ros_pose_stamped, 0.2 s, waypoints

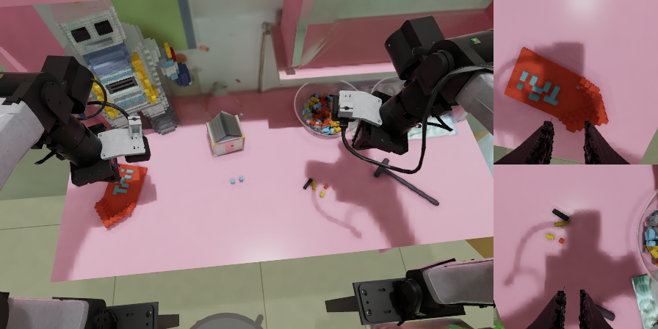R 274 -215 185, 8 27 -96, 96 -27 0, 12. L 271 260 149, 1 -10 -100, -97 -22 2, 24. Camera 2 24 704, 43 -4 -90, -9 -100 0
right_pose: {position: {x: 0.2739, y: -0.2150, z: 0.1845}, orientation: {x: -0.789, y: -0.598, z: -0.116, w: 0.085}}
right_gripper: {position: 0.0124}
left_pose: {position: {x: 0.2707, y: 0.2597, z: 0.1491}, orientation: {x: 0.782, y: -0.622, z: 0.033, w: 0.036}}
left_gripper: {position: 0.0236}

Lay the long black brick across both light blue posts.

right_pose: {position: {x: 0.2709, y: -0.1906, z: 0.1533}, orientation: {x: -0.712, y: -0.690, z: -0.088, w: 0.094}}
right_gripper: {position: 0.0123}
left_pose: {position: {x: 0.2607, y: 0.2608, z: 0.1590}, orientation: {x: 0.770, y: -0.635, z: 0.046, w: 0.044}}
left_gripper: {position: 0.0244}
